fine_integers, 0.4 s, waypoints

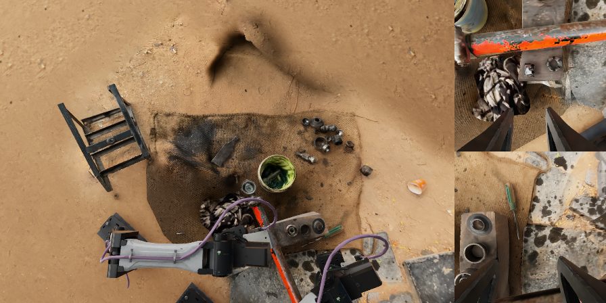R 401 -389 266, 33 -23 -92, -58 -82 0, 53. L 285 -139 257, 25 -17 -95, -57 -82 0, 30. Camera 301 -58 1100, 20 16 -97, 63 -77 0
40052,-38946,26633,28222,-8946,5886,5311,28531,-13868,25720,28856,-9018,4448,3022

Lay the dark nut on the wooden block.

done
